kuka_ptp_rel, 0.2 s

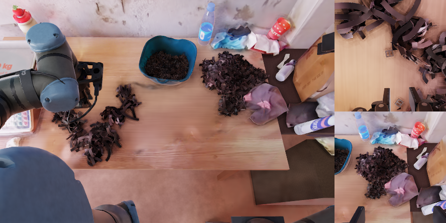R joints -72 -53 -111 -78 83 16, 373 -324 433, 51 1 -86, 1 -100 0, 88. L joints -71 -92 -127 -50 91 105, 445 289 87, 1 0 -100, -100 -7 -1, 28. Camera 86 13 753, 43 0 -90, 0 -100 0

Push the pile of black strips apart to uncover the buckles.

L: PTP_REL {A1 -0.40, A2 -4.66, A3 -2.23, A4 6.86, A5 -0.02, A6 4.97}
L: GRIP(27.9)
